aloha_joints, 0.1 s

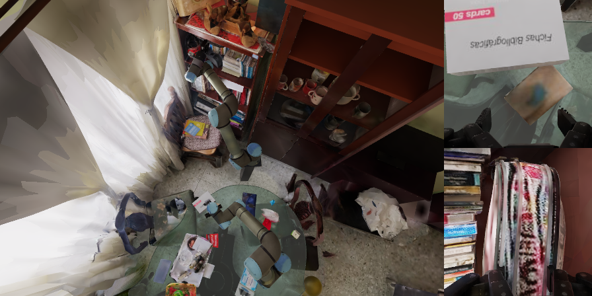R joints 31 -47 48 -212 -146 -291, 209 -1141 652, -58 -76 29, 11 29 95, 46. L joints 38 -68 106 -128 -90 187, 397 -19 64, 0 0 -100, -92 -39 0, 82. Camera 366 152 2058, -6 -32 -94, -98 19 0
[0.659, -1.181, 1.842, -2.233, -1.569, 3.270, 0.94, 0.538, -0.829, 0.833, -3.697, -2.549, -5.079, 0.52]

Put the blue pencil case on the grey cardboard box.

[0.644, -1.210, 1.883, -2.247, -1.568, 3.316, 0.94, 0.519, -0.819, 0.813, -3.671, -2.531, -5.062, 0.08]
